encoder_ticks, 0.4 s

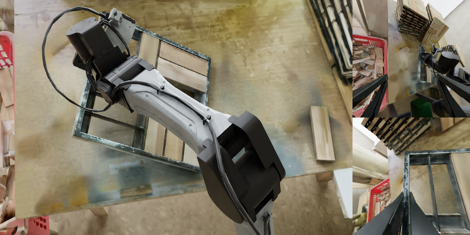R joints 42 117 92 -18 17 56, 450 108 159, 72 25 -64, -14 -86 -50, 11. L joints 41 78 97 -82 46 16, 279 309 353, 70 -35 -62, 1 -87 50, 98. Camera -2 4 852, 38 -9 -92, -3 -100 8
2525,3377,3099,1845,2244,2680,11,2512,2937,3151,1112,2574,2231,98

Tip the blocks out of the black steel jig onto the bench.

2491,3331,3089,1951,2205,2706,0,2512,2937,3151,1112,2574,2231,98
